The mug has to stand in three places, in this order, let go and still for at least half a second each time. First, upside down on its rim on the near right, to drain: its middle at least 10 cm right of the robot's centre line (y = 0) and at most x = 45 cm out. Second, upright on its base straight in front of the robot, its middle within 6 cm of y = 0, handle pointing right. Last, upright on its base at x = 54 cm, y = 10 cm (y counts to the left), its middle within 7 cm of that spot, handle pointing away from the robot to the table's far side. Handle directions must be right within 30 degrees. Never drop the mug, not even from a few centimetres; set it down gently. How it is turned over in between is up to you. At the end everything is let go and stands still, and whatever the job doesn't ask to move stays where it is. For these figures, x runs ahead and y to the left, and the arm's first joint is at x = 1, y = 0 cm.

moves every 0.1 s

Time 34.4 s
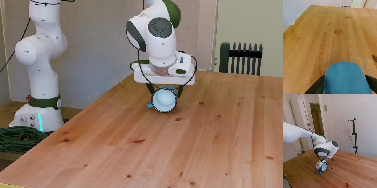C518 R519610577511579560598500483082e429499602

R500502498501500501486
R500502498500500501486
R500493499499499501490
R500484499497498501490
R500479499493495502490
R501475500488491503490
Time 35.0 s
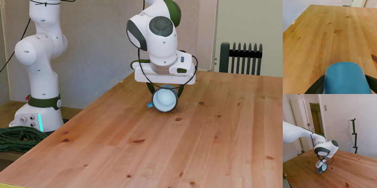C518 R520609577509581558599500484082e429499602

R501473502482488502490
R502472504479486502490
R502474506476485501490
R502476507476484500490
R502479507475484499490
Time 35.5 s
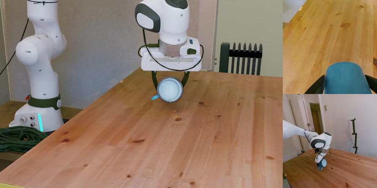C518 R522604578498593537600501503082e425497607

R501482506476484498490
R499485506476484496490
R498487506476485495490
R498488506476485494490
R497489507476485494490
